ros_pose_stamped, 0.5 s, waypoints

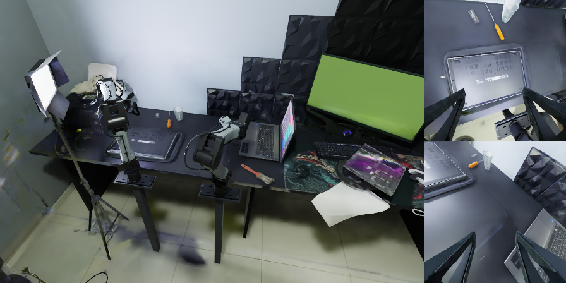R 276 -211 166, 65 48 -59, 71 -67 23, 67. L 284 341 233, 43 -25 -87, -15 -97 20, 98. Camera -744 -327 959, 76 14 -64, 18 -98 0
right_pose: {position: {x: 0.2756, y: -0.2105, z: 0.1662}, orientation: {x: -0.798, y: -0.399, z: -0.446, w: 0.077}}
right_gripper: {position: 0.0665}
left_pose: {position: {x: 0.2835, y: 0.3407, z: 0.2332}, orientation: {x: 0.965, y: -0.049, z: 0.231, w: 0.116}}
left_gripper: {position: 0.0982}

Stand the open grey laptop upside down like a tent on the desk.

right_pose: {position: {x: 0.2641, y: -0.2672, z: 0.1712}, orientation: {x: -0.784, y: -0.356, z: -0.504, w: 0.068}}
right_gripper: {position: 0.0660}
left_pose: {position: {x: 0.2779, y: 0.3138, z: 0.2692}, orientation: {x: 0.974, y: -0.008, z: 0.221, w: 0.039}}
